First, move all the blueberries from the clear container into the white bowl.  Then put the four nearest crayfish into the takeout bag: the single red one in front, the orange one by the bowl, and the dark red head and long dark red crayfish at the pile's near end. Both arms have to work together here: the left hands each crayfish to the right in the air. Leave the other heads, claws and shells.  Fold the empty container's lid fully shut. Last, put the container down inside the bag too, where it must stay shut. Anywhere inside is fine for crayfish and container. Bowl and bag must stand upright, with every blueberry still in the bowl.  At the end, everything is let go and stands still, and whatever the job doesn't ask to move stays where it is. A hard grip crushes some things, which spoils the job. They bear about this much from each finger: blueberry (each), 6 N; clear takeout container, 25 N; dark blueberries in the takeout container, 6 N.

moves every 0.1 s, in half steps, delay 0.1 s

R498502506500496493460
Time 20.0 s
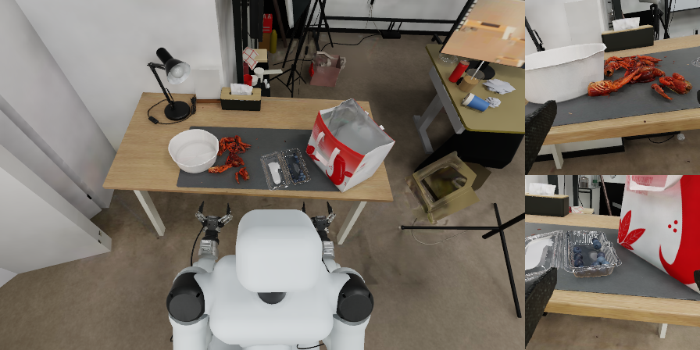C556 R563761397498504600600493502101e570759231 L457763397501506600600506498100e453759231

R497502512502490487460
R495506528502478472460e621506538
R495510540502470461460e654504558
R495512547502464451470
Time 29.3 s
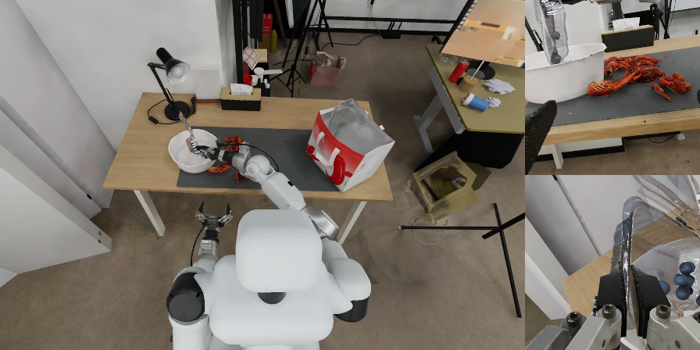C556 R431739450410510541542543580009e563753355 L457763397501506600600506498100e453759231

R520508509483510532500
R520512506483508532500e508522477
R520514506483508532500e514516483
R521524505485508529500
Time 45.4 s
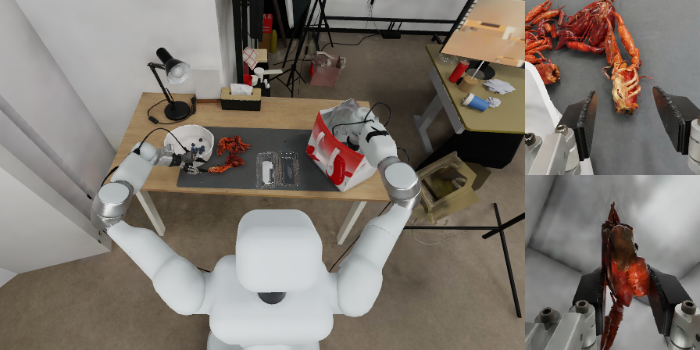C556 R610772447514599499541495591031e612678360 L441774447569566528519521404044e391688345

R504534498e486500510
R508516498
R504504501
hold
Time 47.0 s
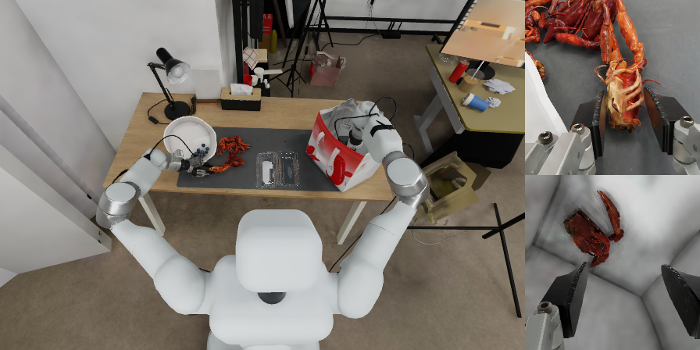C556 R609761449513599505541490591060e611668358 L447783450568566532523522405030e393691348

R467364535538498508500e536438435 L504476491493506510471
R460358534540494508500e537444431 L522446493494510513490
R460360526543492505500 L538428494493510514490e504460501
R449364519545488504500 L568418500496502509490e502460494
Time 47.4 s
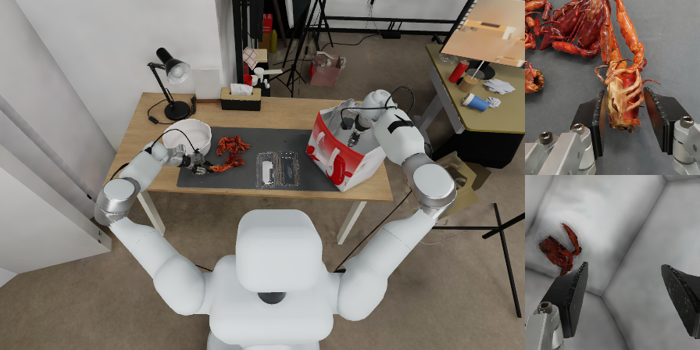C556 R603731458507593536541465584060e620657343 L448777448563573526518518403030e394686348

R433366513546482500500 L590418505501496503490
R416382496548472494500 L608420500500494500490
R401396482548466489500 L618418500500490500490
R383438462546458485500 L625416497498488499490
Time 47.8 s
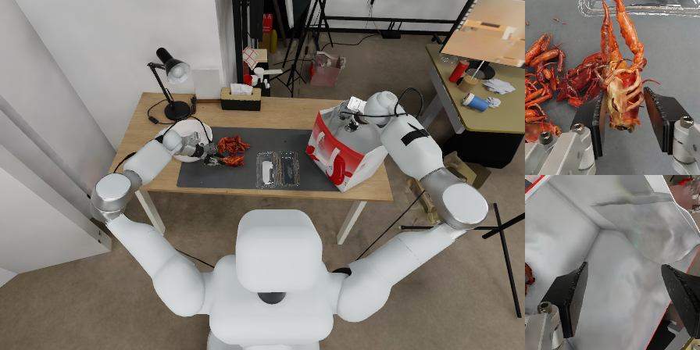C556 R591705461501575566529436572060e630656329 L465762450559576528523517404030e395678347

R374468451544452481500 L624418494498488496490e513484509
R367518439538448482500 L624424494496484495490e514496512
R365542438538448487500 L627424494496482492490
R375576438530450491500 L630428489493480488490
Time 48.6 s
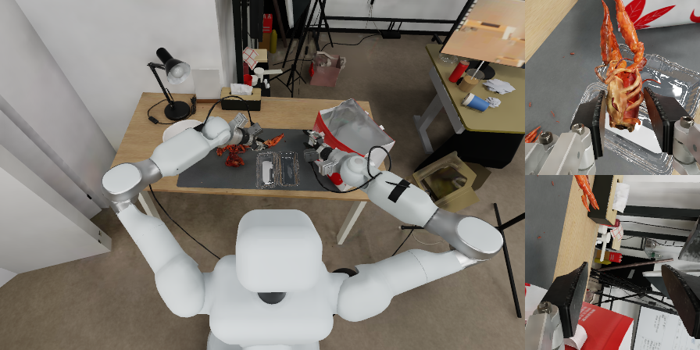C556 R546712443458535584482406530060e643673316 L511734450557572539553504415030e404672354

R467554480503484499500e502526511 L586470480491478482490e534478518
R486522493503494499500 L553482490495484489490
R497506501 L533492491496490495490
L516496494e512482501
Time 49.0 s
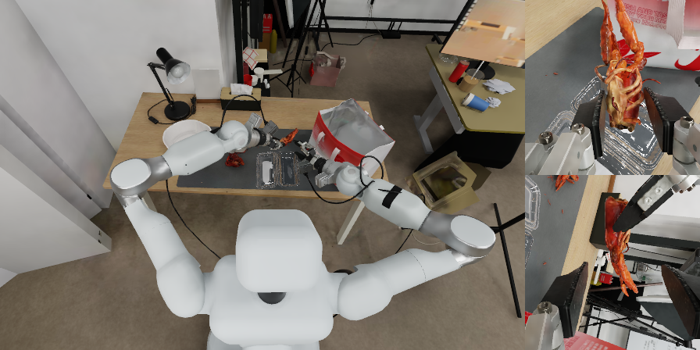C556 R537723438447531579478405522060e643677319 L528727447559567545567491426030e410670358

L508500496e507482497
hold
hold
hold
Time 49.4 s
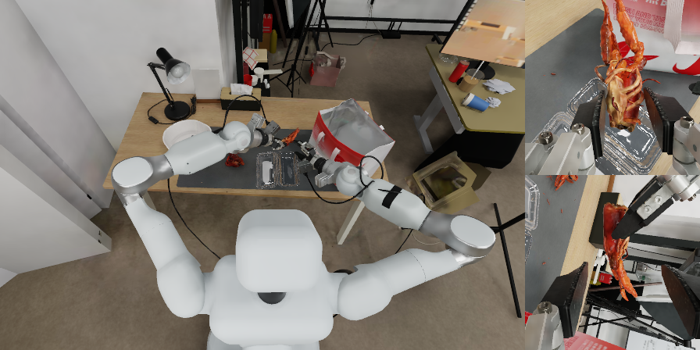C556 R537723438447531579478405522060e643677319 L529727447558567545568490427030e411668358

hold
R491508513
R482514527
R469522546499498502500 Le509470494
R460528562 Le513460492
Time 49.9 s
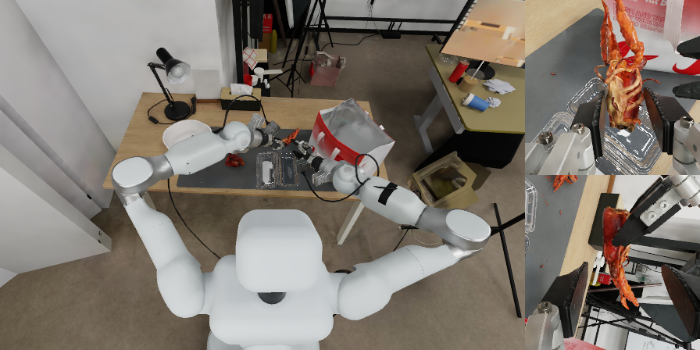C556 R534725442447530579478405522060e641676324 L530727447559567545568490427030e411667358

R468528555 L496500499
R479522542
R493510524500500500460
R498504511500500500460e498510506 Le516460491
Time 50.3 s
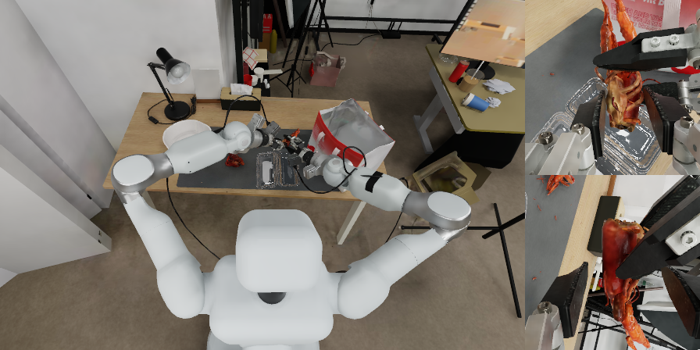C556 R528729451446531579478405522054e634674335 L530727446558568545567490427030e412663357

R501500503500500500460e502510501 Le516462491
R500498500500500500470
R502498501500500500472 L499502502500500500517
R502498501500500500473 L497500501500500500517
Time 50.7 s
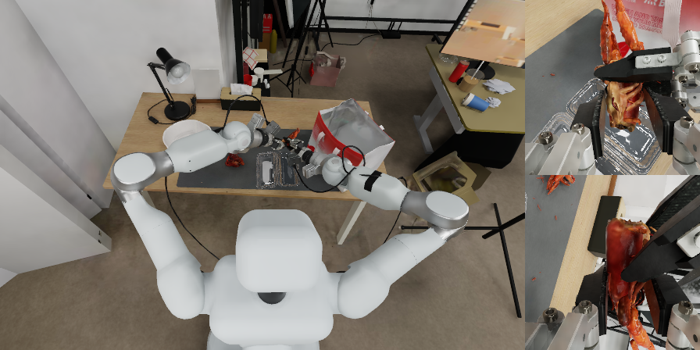C556 R528730452446531578478405522028e634675336 L530727447559567545568490427030e414660356

R502498501500500500473 L498500499500500500515
L500496500501500498505e509480494
L496492495e505474489
L488490492
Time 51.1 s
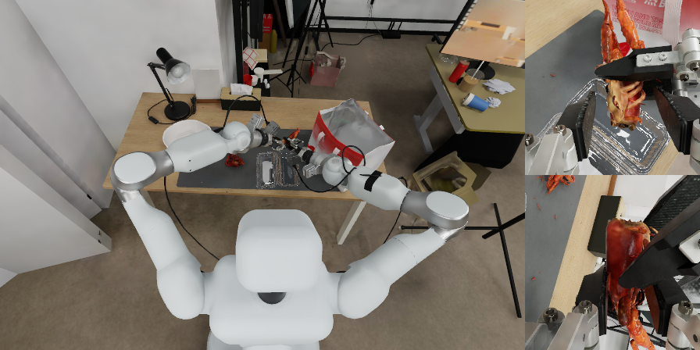C556 R528729452446531578478405522028e634675336 L529727446559567545568490427045e414658355

R509484501496506502490 L478472483
R519470501493510503490 L464460475
R540430501487520508490 L455456474502502501500e469466453
R561406503481528511490 L451464476502504501500e472466452
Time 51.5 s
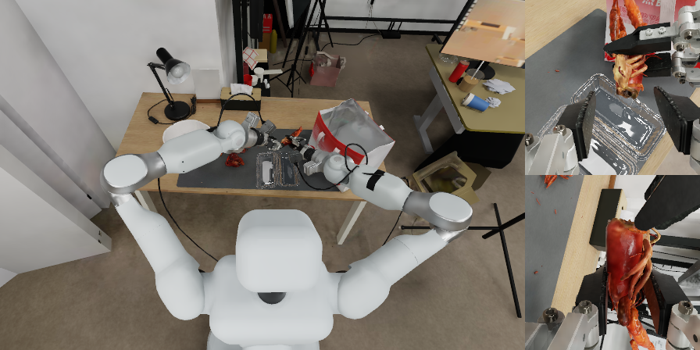C556 R532726453451534580481406528028e635674334 L524721443559567545567491427045e410655351

R578382509478536514490 L446488490505508503500
R591382511473540515490e510484471 L444510501508512506500
R610394519469544520490e505486482 L445540514509516508500
R623408525467548524490 L443560527510518509500e496510502
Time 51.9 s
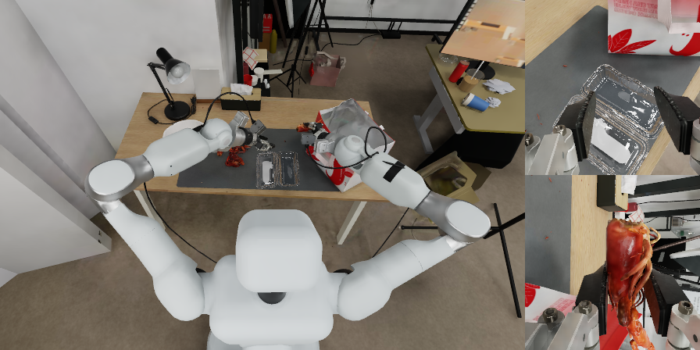C556 R549706454469547582501414550028e637670327 L514720441560568543561497421045e405652345

R636454531463548526490 L438576535510520514500e503514514
R637484537462546528490 L432582536510522517500
R634542537462540525490 L434580537509524518500
R620576537464534521490 L429582534508526520500
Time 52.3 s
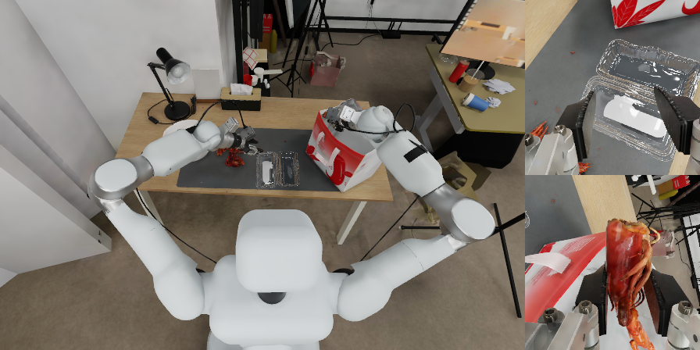C556 R575699459484565574535434566028e636666328 L503735446559571539546510412045e405656347

R594620529461524515490 L429576534507526522500
R570636525460516509490 L424578533506526523500
R547648517461508505490 L426574532507528526500e519534532
R534650513464502503490 L422576530507528526500e519538532
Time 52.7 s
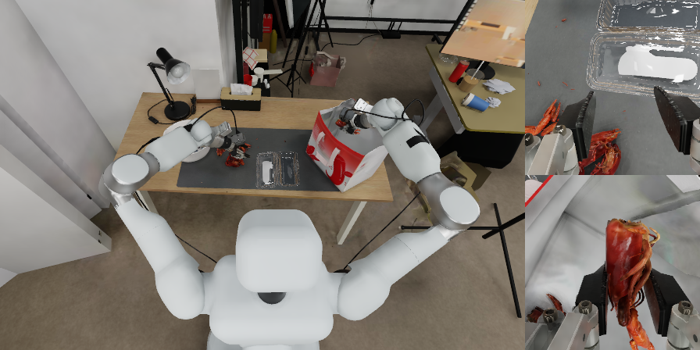C556 R591722465486582556551458575028e631668336 L489751452554578530523521405045e409660353

R519654508467496499490 L428568529505528525500
R513656506468494498490 L426570525503528528500
R504632505472494498490 L434558523503524524500
R505610503479496498490 L442548519503520521500
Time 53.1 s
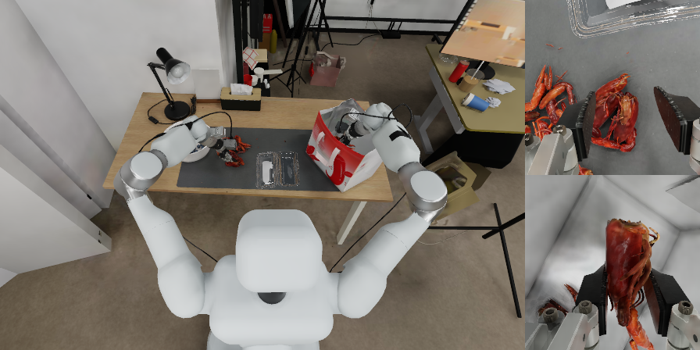C556 R594752466484592535547476585028e622673350 L475766456544587523498526404045e415667360

R503578507487498498490 L459530511502514516500
R499562504491498499490 L476518508501508510500e506514509
R494552508 L486508503e498510503
R494554508
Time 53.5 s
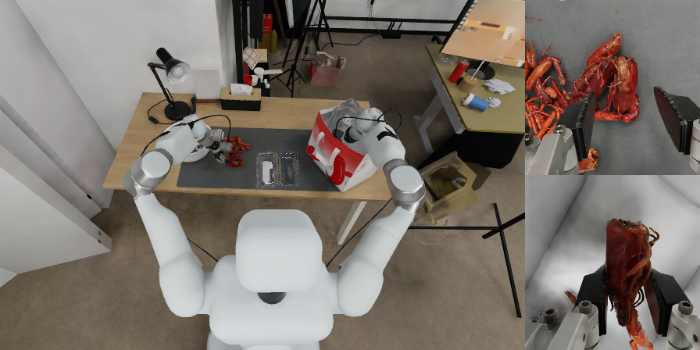C556 R594767467484595527545483588028e615680358 L468772458537591520487526404045e418670363

R492546509 L496496499
R493538507 L496496499
R495520504 L496496499
R496508502 L497498501
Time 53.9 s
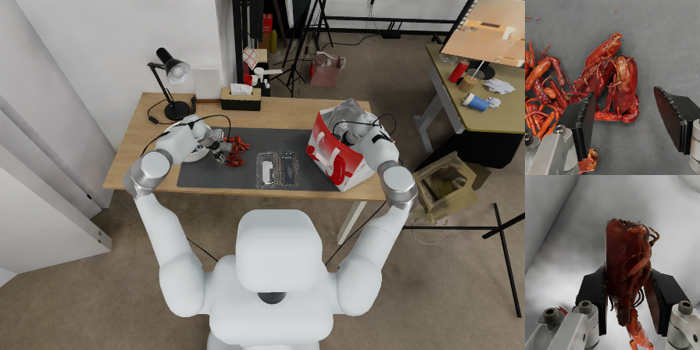C556 R593775469484595526545484588028e612684361 L468772458537591520487526404045e418671363

R496500502
R496502499
R496502499
R496502499
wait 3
R500500500498500499533 L502514501500498500500
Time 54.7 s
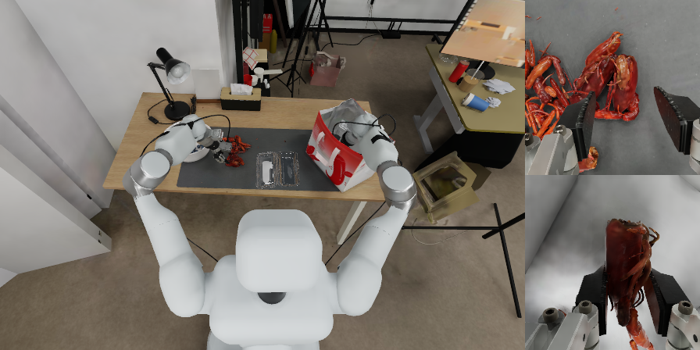C556 R593776469484595526545484588028e612685361 L468772458537591520487526404045e418671363

R500498500498500499533 L503530502500496500500
R503498499500500500528 L508548503500494500500
R506500499500500500510 L512554503
R506484494 L513548502
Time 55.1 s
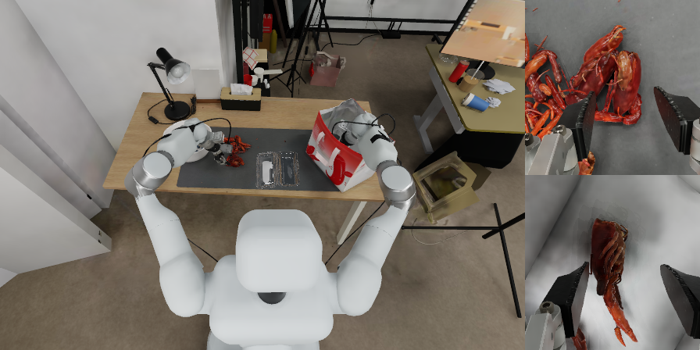C556 R592776469484595526545484588059e612684361 L468778459537590522489527404045e418673364

R506466492 L514538505
R509434490504502498500 L509520504500498500460
R512412489506502494500 L506508502500498500460
R509388494513502492500 L504502501500500500466
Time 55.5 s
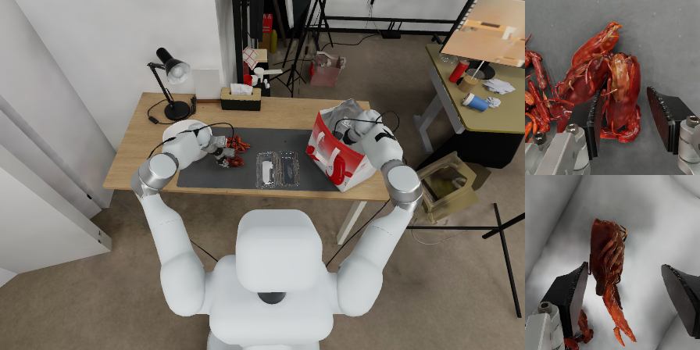C556 R594767467485595527546482587060e615680358 L470784460536591521490527404030e420677366

R506378499519502489500 L504502501500500500476
R503364499524500485500 L501484496501500498476e487498494
R498354496527498482500 L497468493501500498476e480488487
R486348493529492479500 L505434489499494494490
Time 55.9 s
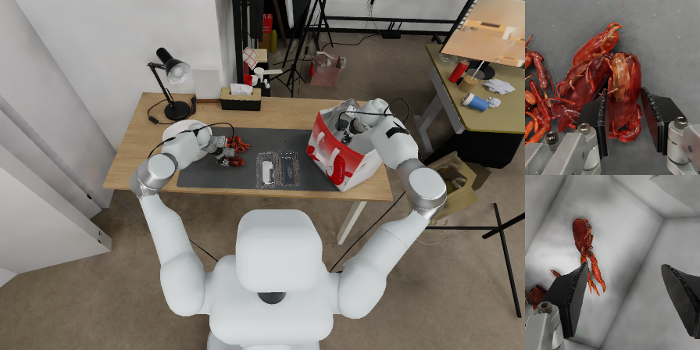C556 R597742467495591541545465582060e622668348 L470782459537590522491527404025e419676365

R479350488531490475500 L519412486497488491490
R460360480536480471500 L554404484495480479490
R446368473538472468500 L584410479493472474490
R423404460538462465500 L609414474492466468490e463492473
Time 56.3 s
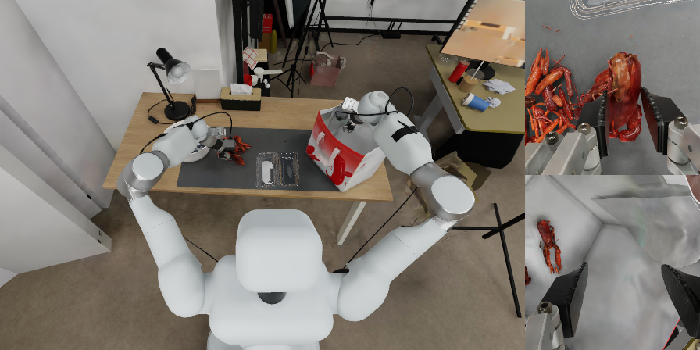C556 R593712466507578562527438574060e627658336 L476766457543587524506524403025e414669360

R410432454535456463500 L623410472492464466490e462504474
R399476446531450465500 L629410469490464464490
R393496447531446468500 L631412467490464469490
R391528443528444473500 L626414467490466472490
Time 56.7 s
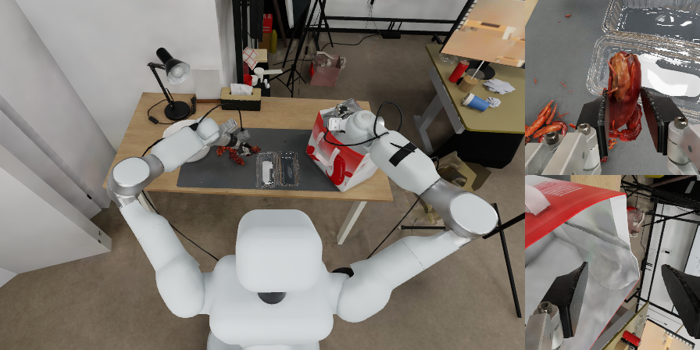C556 R576698458501557582487418556060e633657325 L499748454554577533539512409025e408668356

R390542445526444476500 L627414465490466472490
R391562443525442478500 L612426469491470474490
R391576443525440481500e529562486 L603438468492476480490
R402586446520446485500e522560496 L573460477495482487490e526472508
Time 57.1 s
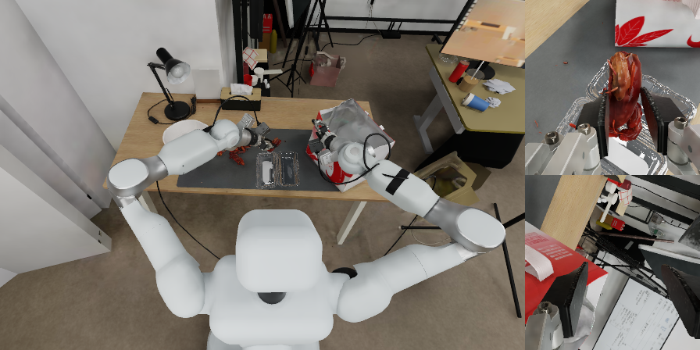C556 R554706448473539588454414524060e639665319 L521732450558569543563495422025e408668356

R408586450516450487500 L551474481498490492490e525464502
R434564465511464491500 L516492494
R466548479503478495500 L503500495
R486522493501490498500 Le508482496
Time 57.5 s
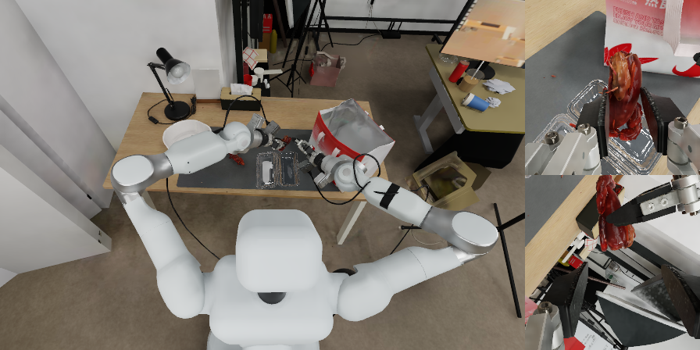C556 R537719439450532580443418497060e642672319 L530727447559567546568490427025e412664357

R500510500 Le508482496
hold
L502502497
hold
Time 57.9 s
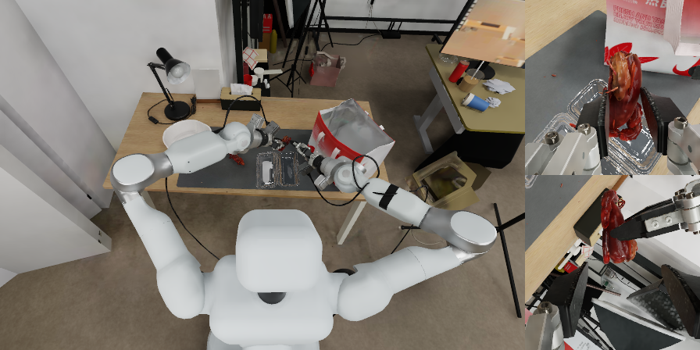C556 R536721438447532579443418496060e642673320 L530727447559567546568490427025e413662357

hold
hold
hold
hold
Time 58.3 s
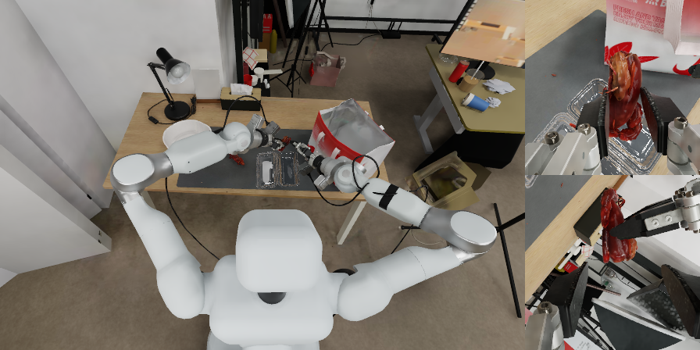C556 R536721439448532579443418496060e641673320 L529727447559567546568491427024e413662357

hold
R492506516
R483512529
R469520549
R461526565 Le513470495
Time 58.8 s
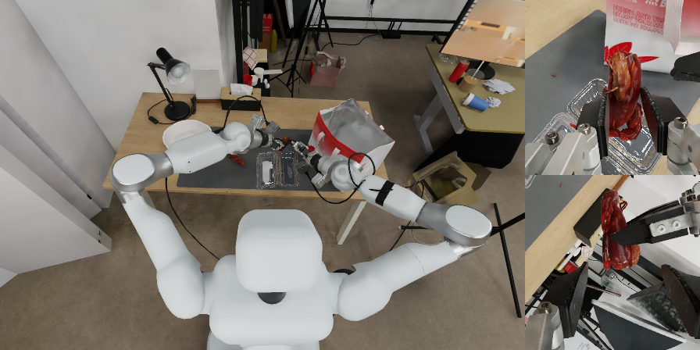C556 R533723443448532579443418496060e639671325 L529727447559567546568490427024e413661357

R468524558 Le517464492
R480516544e475510544 L495500504
R490506525502500501460e490512522
R496500509502500501460
